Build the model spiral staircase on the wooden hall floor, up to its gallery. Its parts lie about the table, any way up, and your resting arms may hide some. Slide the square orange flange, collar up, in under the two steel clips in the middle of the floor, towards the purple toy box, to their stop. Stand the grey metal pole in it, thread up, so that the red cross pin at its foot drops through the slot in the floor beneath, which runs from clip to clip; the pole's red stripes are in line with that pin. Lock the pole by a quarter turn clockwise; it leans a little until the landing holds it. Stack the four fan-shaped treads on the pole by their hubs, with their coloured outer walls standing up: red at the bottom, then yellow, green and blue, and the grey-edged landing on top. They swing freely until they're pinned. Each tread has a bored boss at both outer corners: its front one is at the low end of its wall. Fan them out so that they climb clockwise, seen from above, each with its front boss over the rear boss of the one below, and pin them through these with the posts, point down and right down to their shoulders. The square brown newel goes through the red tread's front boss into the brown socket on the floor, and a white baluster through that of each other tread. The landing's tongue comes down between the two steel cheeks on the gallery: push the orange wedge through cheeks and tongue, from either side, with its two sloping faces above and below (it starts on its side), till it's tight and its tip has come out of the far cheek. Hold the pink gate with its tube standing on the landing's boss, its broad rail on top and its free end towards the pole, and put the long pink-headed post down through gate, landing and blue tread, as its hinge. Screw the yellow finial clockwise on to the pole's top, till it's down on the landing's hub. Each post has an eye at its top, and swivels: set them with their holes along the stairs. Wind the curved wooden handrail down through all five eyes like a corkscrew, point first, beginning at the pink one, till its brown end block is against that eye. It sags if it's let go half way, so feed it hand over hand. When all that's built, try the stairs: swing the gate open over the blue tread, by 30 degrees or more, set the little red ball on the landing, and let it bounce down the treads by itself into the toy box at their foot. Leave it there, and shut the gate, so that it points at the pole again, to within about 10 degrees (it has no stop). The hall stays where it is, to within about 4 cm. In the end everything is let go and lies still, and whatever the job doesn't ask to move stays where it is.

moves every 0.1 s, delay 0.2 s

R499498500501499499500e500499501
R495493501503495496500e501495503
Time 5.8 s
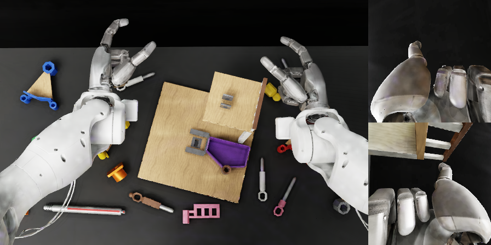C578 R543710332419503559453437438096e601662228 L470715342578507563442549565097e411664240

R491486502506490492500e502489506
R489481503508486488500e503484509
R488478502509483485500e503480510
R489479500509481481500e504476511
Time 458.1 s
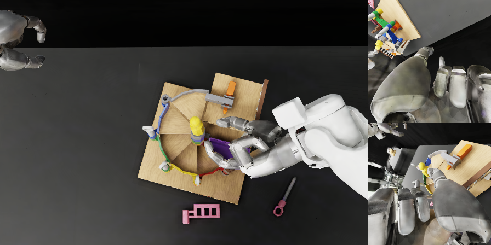C578 R511698287416519550551502586036e608651227 L421695330528596504490499599028e391622231

hold
hold
hold
hold
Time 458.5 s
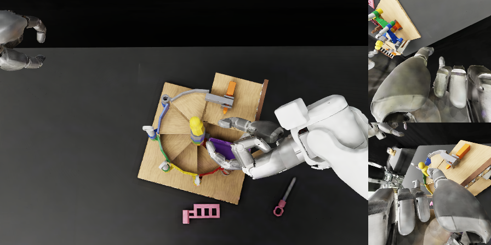C578 R512698286416519550551502586036e608653226 L421695330528596504490499599028e391622231

hold
hold
hold
hold
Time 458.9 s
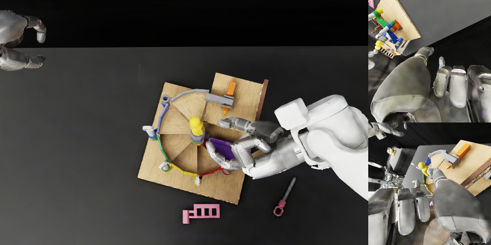C578 R512698286416519550551502586036e608653226 L421695330528596504490499599028e391622231

R500499501502500500500e500501499
R503497503505499498500e502498499
R508495506510498495500e504494499
R512491511515498492500e506490498
R516487515519498490500e507487497
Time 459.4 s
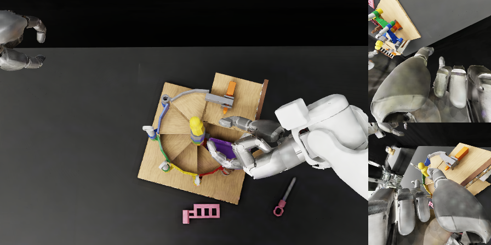C578 R513697288416519550550492586036e609652226 L421695330528596504490499599028e391622231

R520483518523497488500e509485496
R522480520526497487500e509484495
R523475522528497486500e510483493
R526471524529497485500e510483492
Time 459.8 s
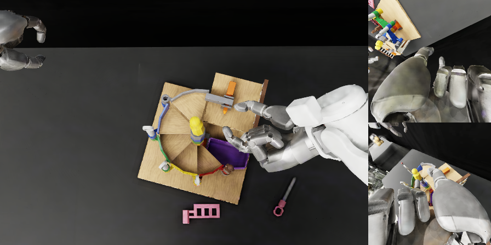C578 R522690295417517553541455579036e613646224 L421695330528596504490499599028e391622231

R526467523529497484500e510483491
R526463522529497484500e509483490
R525461521530497484500e509484489
R523460517528497484500e508485489
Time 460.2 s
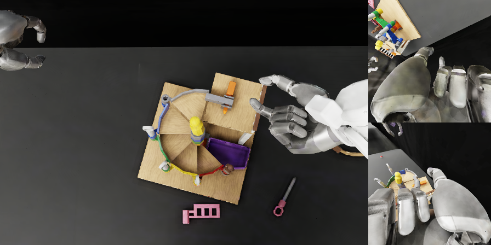C578 R534674307418513556518413546036e617638220 L421695330528596504490499599028e391622231

R521459514526498485500e507487489
R519461511523498487500e506489489
R516466509520499488500e505490491
R512472506516499490500e504492492
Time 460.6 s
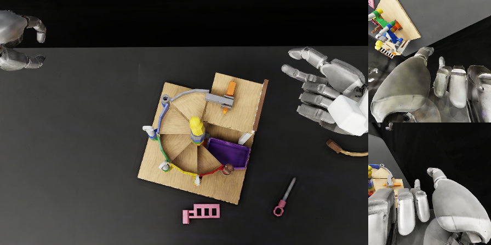C578 R543659312418510557498401514036e620633216 L421695330528596504490499599028e391622231

R508479503511499493500e503495494
R504488501506499496500e502497496
R502496500e501499498
hold
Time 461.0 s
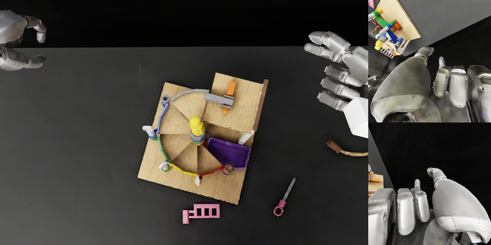C578 R546649314419509558486401496036e621631213 L421695330528596504490499599028e391622231

hold
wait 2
R500499501e500500500
R502499505503500498500e499500501
R505499511507500496500e499501502
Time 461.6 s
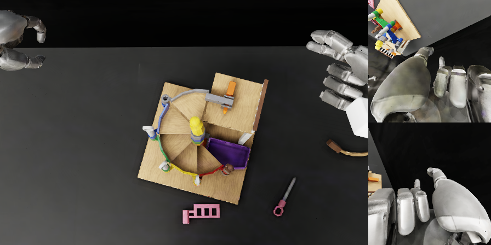C578 R547649315419509558485401495036e621631213 L421695330528596504490499599028e391622231

R507499515510500493500e498501504
R509499518512499491500e498500505
R510498521514498489500e497500506
R510498522516497487500e497500507
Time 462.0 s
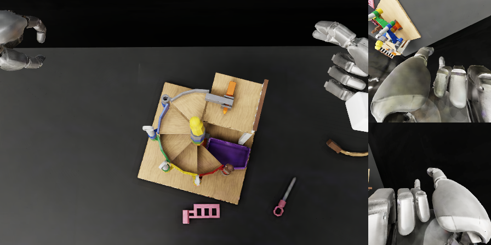C578 R550648320419509558476405481036e621631215 L421695330528596504490499599028e391622231

R509499522517495485500e496500507
R508500521518494483500e496500508
R506502520518493481500e496500509
R504504518518491479500e495500509
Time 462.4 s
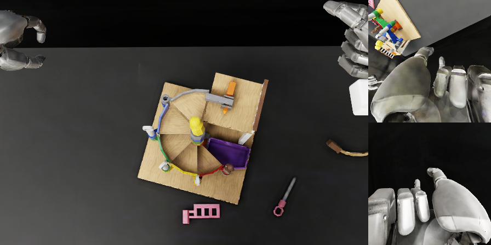C578 R554648331418515555455425452036e619631218 L421695330528596504490499599028e391622231

R501507515517489478500e495500509
R499512512516487477500e495500510
R498517509514486475500e494499510
R498522505511485474500e494499509
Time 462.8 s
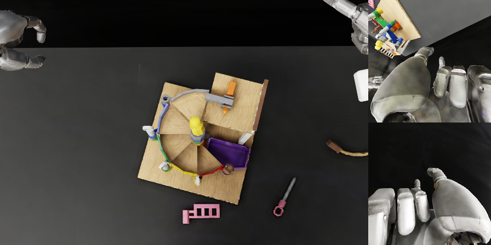C578 R555651337417529547445454430036e617631222 L421695330528596504490499599028e391622231

R499526502509484474500e494499509
R501531500507483475500e494499509
R504534498505483475500e494499509
R507536496502484475500e494498509
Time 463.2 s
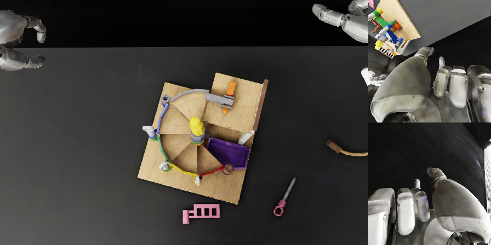C578 R555665338426560531455490411036e614630226 L421695330528596504490499599028e391622231

R511536494500485476500e494498508
R514534493499486477500e495499507
R517533493497488478500e495499507
R518530493496489481500e495498507
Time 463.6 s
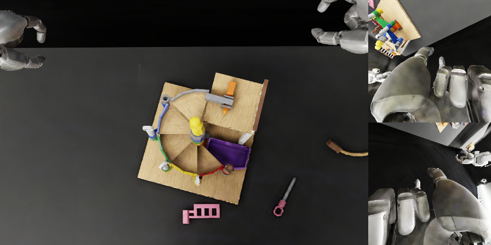C578 R559679335445581518473502404036e612630229 L421695330528596504490499599028e391622231

R518525493496491483500e496498505
R518520493496493485500e497499504
R515516494496494489500e497499503
R511511496497496492500e498499503
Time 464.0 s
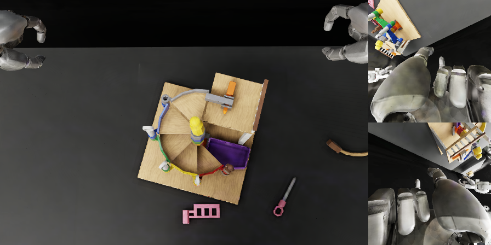C578 R568692332469595505488501401036e610629231 L421695330528596504490499599028e391622231

R506506498499498496500e499499501
R502502500e500500500
hold
hold
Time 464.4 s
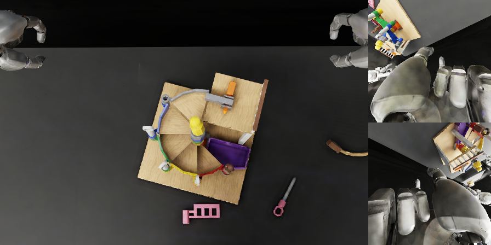C578 R571694331474597502491500400036e610629232 L421695330528596504490499599028e391622231

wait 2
L504494498
L508487496
L509483495
L510482495
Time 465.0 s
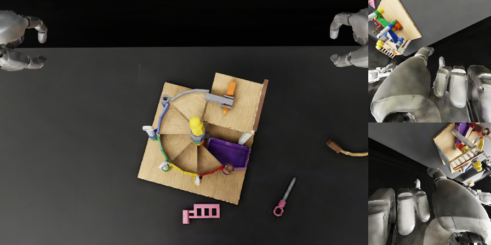C578 R571694331474597502491500400036e610629232 L423691329528596504490499599028e390621230

L506489498
L501497500
hold
hold
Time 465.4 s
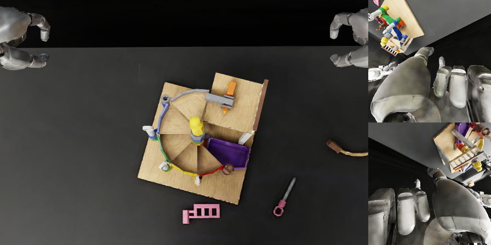C578 R571694331474597502491500400036e610629232 L425687328528596504490499599028e389619229

L510498501501501500500e502498502
L535495502502505501500e509493510
L567492501503509502500e519485520
L591491494504512503500e529478526
L602494482503513504500e537473528
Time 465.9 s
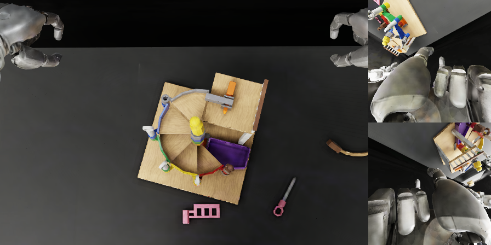C578 R571694331474597502491500400036e610629232 L441686328527596505497496600028e394616233

L602501467502513506500e545470527
L592509454501512508500e550469523
L575515446500510510500e551471518
L554520444499508511500e549474512
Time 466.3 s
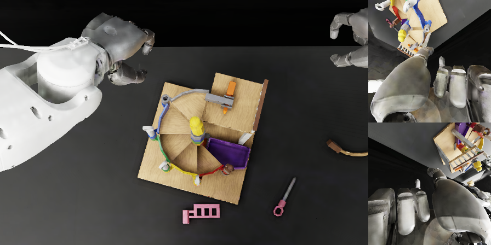C578 R571694331474597502491500400036e610629232 L484686314519598503516494599028e411605243

L533521449499505510500e544478507
L518517461500503508500e534484503
L508510478500502505500e520491501
L502503493e507497500
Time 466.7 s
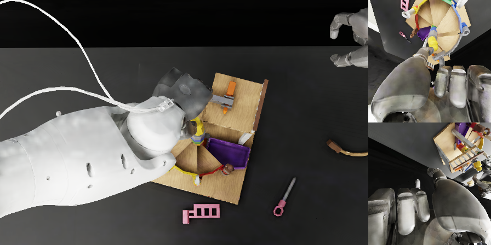C578 R571694331474597502491500400036e610629232 L500695292504600501525498597028e429595247

hold
hold
hold
hold
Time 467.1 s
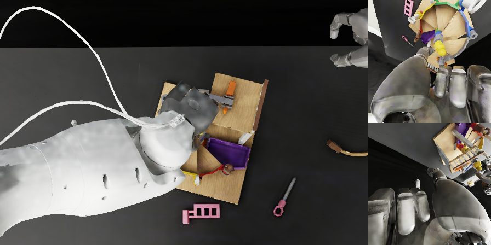C578 R571694331474597502491500400036e610629232 L501696291503600501525498597028e432594248

L500504500500500501515
L500507501500499501515
L500508501500499500508
L500507501e514495500
L500504500e516492498
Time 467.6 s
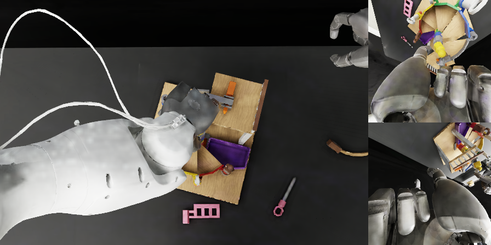C578 R571694331474597502491500400036e610629232 L501698291503600501524499597042e434594248

L501503500
L500505500
L501505500
L501505501e509498500
